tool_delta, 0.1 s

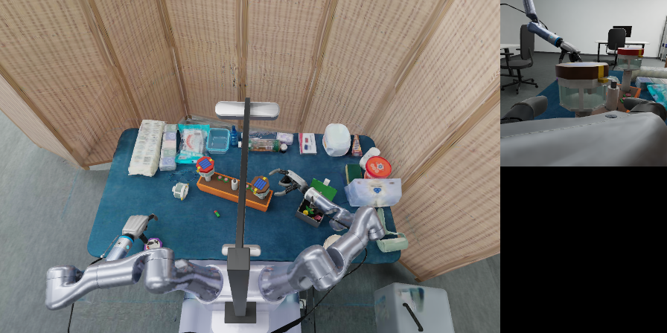R 133 1152 610, -98 0 -21, -21 -1 98, 88, tips -17 78 138, -22 154 133, -28 82 85, -45 82 78, -63 85 72. L -382 1247 428, 49 87 4, 2 -6 100, 91, tips 0 71 141, 10 154 148, 16 84 79, 34 89 74, 51 88 66. Camera 1331, 2 85 52, 100 -3 0

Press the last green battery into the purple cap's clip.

R500500500500500500507t500500500i500500500m500500500l500500500 L516481509501499497506t500500500i500500500
